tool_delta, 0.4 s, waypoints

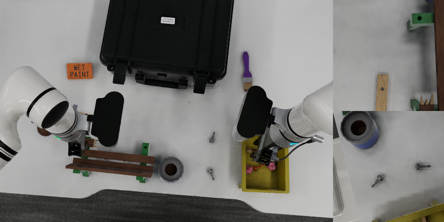R 196 903 132, -15 99 -7, 32 12 94, 25. L -180 907 155, 0 100 0, -10 0 -99, 26. Camera 975, 0 97 23, 100 0 0

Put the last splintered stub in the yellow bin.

R500500500500500500499 L500500510500500500499
